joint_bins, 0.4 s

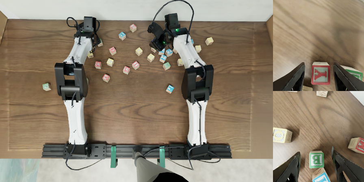R joints 10 142 123 -43 -20 -35, 574 -88 69, 37 41 -83, 77 -64 3, 50. L joints -2 141 115 -37 -17 -30, 586 278 40, 45 28 -85, 53 -85 1, 46. Camera 29 18 909, 30 -1 -95, 1 -100 1

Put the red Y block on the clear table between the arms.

128 128 128 128 128 128 125 128 132 128 132 129 128 114
